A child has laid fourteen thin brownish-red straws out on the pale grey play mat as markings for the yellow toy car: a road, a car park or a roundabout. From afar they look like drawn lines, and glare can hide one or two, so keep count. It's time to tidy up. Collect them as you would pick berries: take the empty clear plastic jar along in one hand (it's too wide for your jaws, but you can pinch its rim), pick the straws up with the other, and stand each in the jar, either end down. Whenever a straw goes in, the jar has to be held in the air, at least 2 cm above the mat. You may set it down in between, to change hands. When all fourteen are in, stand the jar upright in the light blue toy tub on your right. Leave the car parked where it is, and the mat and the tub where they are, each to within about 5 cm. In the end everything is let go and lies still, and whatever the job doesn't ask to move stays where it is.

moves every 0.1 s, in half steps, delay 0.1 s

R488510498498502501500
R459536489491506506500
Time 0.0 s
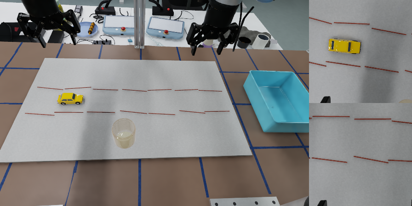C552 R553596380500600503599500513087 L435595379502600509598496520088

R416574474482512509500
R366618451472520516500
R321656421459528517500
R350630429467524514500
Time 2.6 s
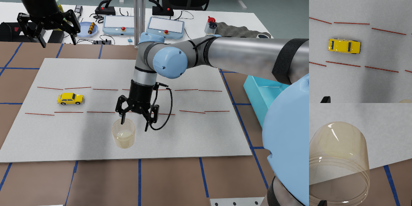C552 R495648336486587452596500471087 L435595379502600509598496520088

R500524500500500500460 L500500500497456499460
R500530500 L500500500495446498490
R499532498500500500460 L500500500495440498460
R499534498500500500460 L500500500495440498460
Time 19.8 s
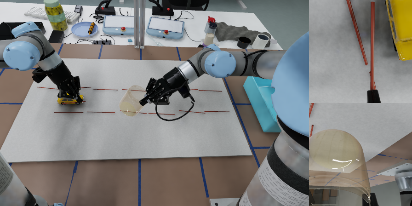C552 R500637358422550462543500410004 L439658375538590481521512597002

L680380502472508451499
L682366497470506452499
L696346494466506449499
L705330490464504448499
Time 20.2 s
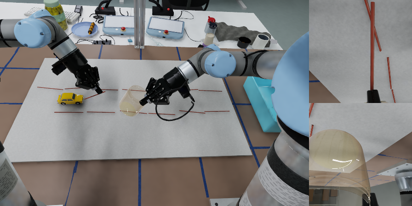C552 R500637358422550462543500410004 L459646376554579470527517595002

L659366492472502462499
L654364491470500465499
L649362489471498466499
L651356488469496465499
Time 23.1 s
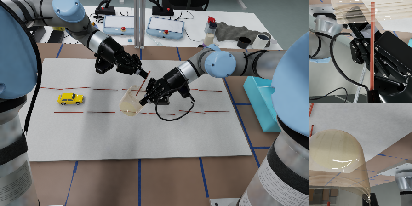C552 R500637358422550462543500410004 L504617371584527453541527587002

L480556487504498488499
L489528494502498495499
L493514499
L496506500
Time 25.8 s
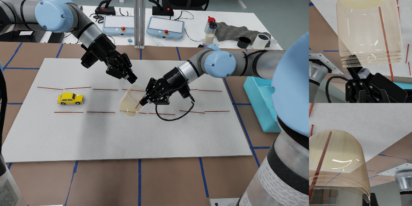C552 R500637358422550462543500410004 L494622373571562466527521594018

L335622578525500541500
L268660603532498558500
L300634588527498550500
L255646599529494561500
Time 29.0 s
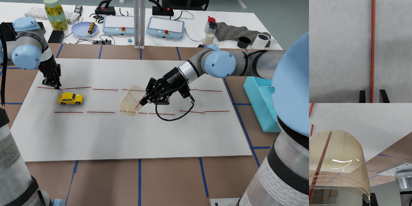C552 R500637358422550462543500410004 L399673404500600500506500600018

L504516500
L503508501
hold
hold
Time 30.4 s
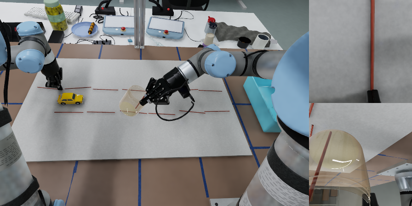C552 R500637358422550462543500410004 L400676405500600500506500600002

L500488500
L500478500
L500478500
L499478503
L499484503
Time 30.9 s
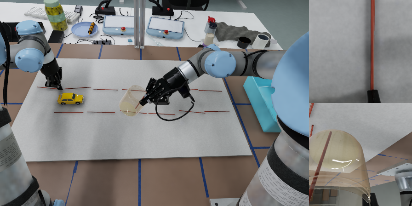C552 R500637358422550462543500410004 L400675404500600500506500600002

L499490503
L499492503
L498494501
L498496501
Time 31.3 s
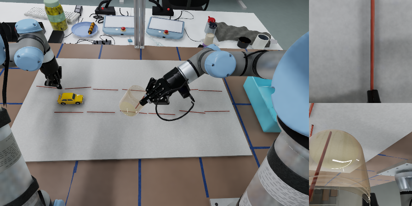C552 R500637358422550462543500410004 L400674404500600500506500600002

hold
hold
hold
hold
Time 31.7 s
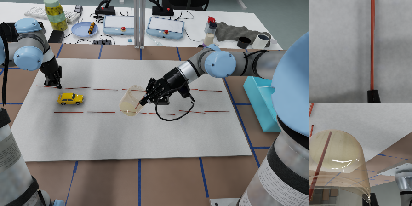C552 R500637358422550462543500410004 L400673404500600500506500600002

L506500500499500498499
L523496499497502493499
L553488498492506486499
L588476494488510477499
L628462491485514467499
L664446483481518458499
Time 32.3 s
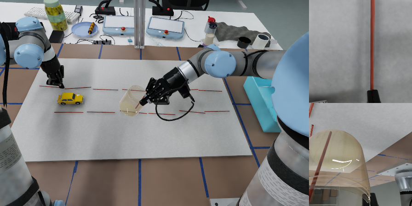C552 R500637358422550462543500410004 L405672404505600497508502600002

L694426473475520450499
L720404462472520442499
L741380450468520437499
L688400458474514452499
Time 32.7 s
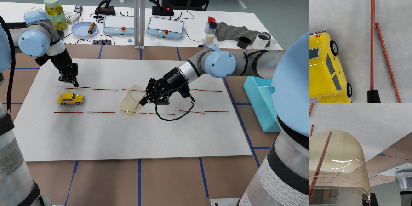C552 R500637358422550462543500410004 L427664401524596487517509598002

L698382450473512449499
L705364442470510447499
L724336430466508443499
L679364442470506454499
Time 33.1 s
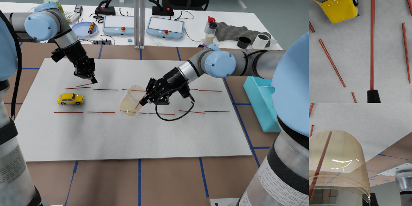C552 R500637358422550462543500410004 L451650395543586474526516595002

L684346438470504452499
L685332434468502453499
L645364448474502463499
L653348442472500462499
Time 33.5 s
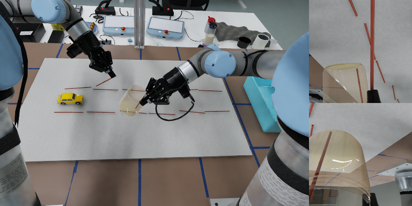C552 R500637358422550462543500410004 L474632388559571463532522592002

L653338440469496461499
L659324435466494460499
L656320437467492462499
L643328442469492465499
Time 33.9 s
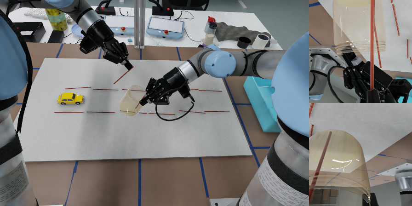C552 R500637358422550462543500410004 L493613381570556455535528589002

L622348450473492470499
L598376460478492477499
L572410471482494483499
L546442481489496489499
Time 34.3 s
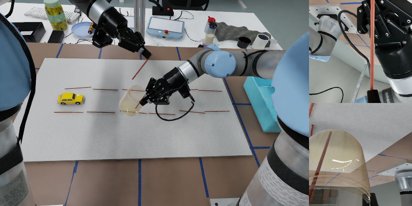C552 R500637358422550462543500410004 L508594375578540452536534587002

L528466489493498494499
L515482494
L507490497
L504496498
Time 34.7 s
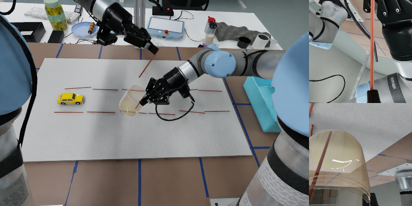C552 R500637358422550462543500410004 L512589373580536452536536586002

L504498498
hold
hold
hold
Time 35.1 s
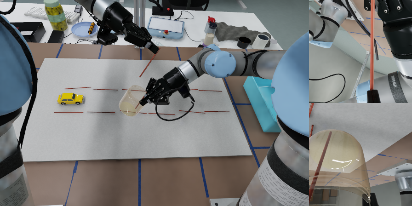C552 R500637358422550462543500410004 L512588373580536452536536586002

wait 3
L494520502501500497499
L480566504503500490499
L460626503506502483499
L443682497507500474499
L433716484509500468499
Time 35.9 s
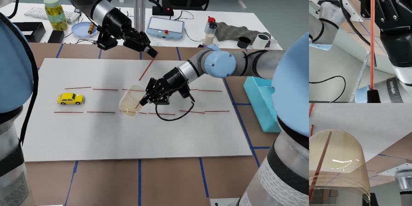C552 R500637358422550462543500410004 L511595373581534452537534586002

L432714471511498468499
L443678467508498473499
L461622473507498480499
L475574482504498488499
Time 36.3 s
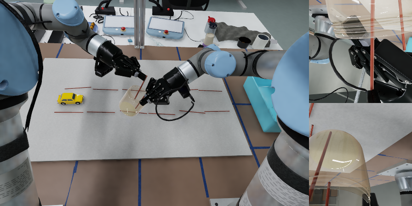C552 R500637358422550462543500410004 L503619371585525453541525588002

L487540490501500493499
L493520494
L497510497
L497506499
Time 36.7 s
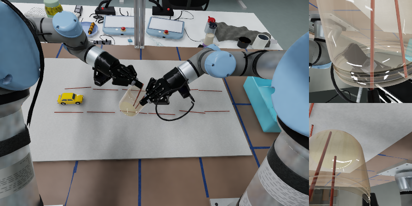C552 R500637358422550462543500410004 L501626369586522454542522588002

L497504499
hold
hold
hold
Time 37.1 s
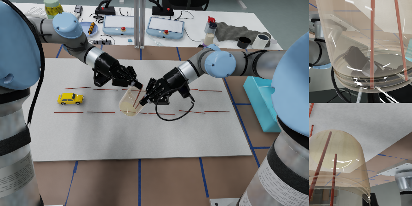C552 R500637358422550462543500410004 L501626369586522453542523588002

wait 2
L491492506507496517517
L484488509511492532517
L476482514517490547517
L471476518521488556517
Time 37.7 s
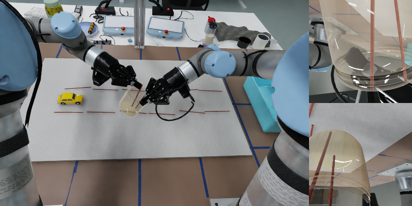C552 R500637358422550462543500410004 L500626369585527455540524589004

L465474521522486560511
L464474523524486564500
L464474523526486563500
L464472523526486563500
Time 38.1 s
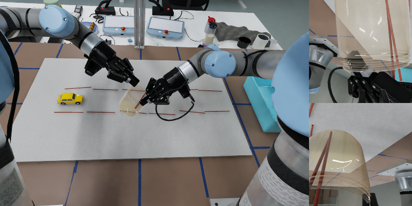C552 R500637358422550462543500410004 L496624371577551462530525592019

L473478518520488548500
L481482512514492533500
L490488508508494519500
L497492503506498509500
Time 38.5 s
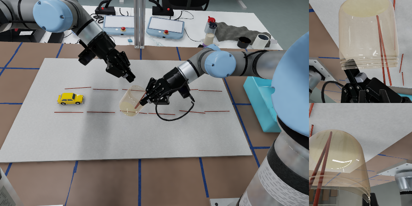C552 R500637358422550462543500410004 L492622373566568469521523595018

L500494500
L502496499
hold
hold
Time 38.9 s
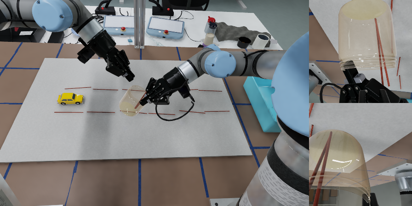C552 R500637358422550462543500410004 L492621374564571472519521596018

L492510501502500504500
L468538500505500511500
L432578502508498525500
L387622503514496540500
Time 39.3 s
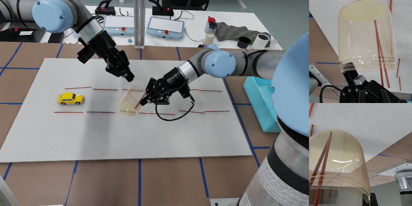C552 R500637358422550462543500410004 L491622374563573472519521596018

L344658503520494554500
L307680503525490567500
L341642502520492554500
L322640499522488560500
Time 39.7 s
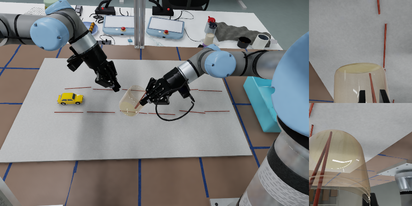C552 R500637358422550462543500410004 L474639374547586479513516598018

L309632493522484565500
L295626488523482568500
L294612482523478568500
L317590479522480560500
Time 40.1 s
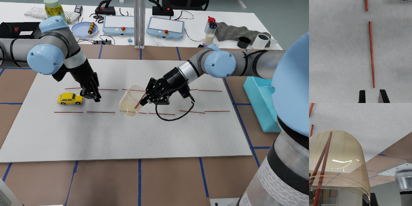C552 R500637358422550462543500410004 L452656374523597490504509600018

L359562482517484547500
L406538486510488530500
L444522490505492517500
L470512495503496507500
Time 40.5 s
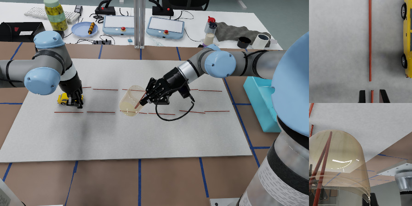C552 R500637358422550462543500410004 L434664372503600499496501600018

L484506498
L491504499
L496502500
hold
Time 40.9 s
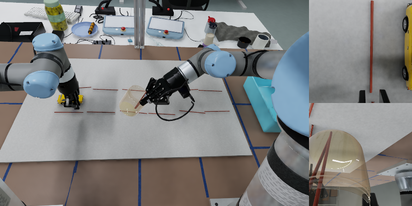C552 R500637358422550462543500410004 L432665371500600500495500600018

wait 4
L507522501
L517562504
L521584504
L520574502
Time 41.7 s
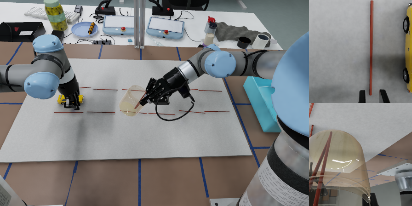C552 R500637358422550462543500410004 L432668372500600500495500600018

L515554500
L509530501
L506516500
L504508498
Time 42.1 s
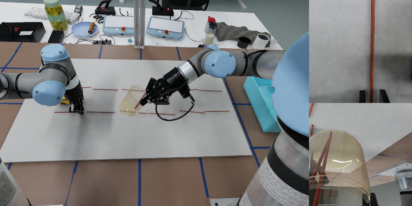C552 R500637358422550462543500410004 L434675372500600500495500600018

L502504499
hold
hold
hold
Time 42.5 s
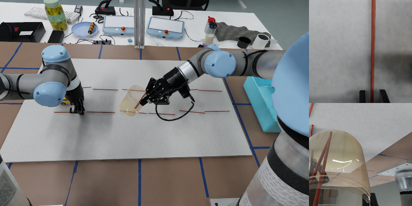C552 R500637358422550462543500410004 L434676372500600500495500600018

hold
L500500500500500500482
L500500500500500500482
L500500500500500500482
hold
